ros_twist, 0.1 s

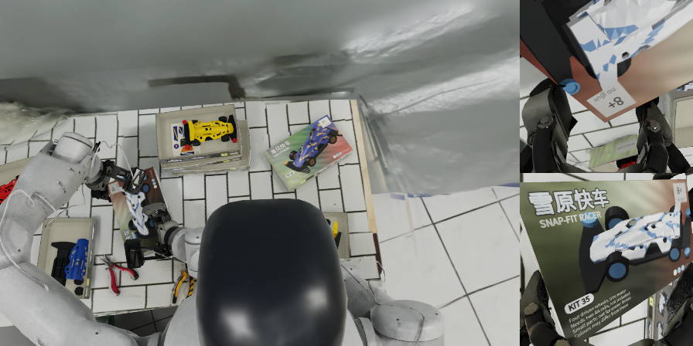R 311 279 106, 40 65 -65, 84 2 54, 120. L 440 393 83, -2 -10 -99, -94 35 -1, 65. Camera 62 -7 1321, 30 -1 -95, -7 -100 -1

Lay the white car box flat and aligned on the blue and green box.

right_twist: {linear: {x: 0.000, y: -0.006, z: 0.001}, angular: {x: 0.00, y: 0.00, z: 0.00}}
right_gripper: {position: 0.120}
left_twist: {linear: {x: 0.000, y: -0.004, z: 0.012}, angular: {x: 0.00, y: 0.00, z: 0.00}}
left_gripper: {position: 0.062}
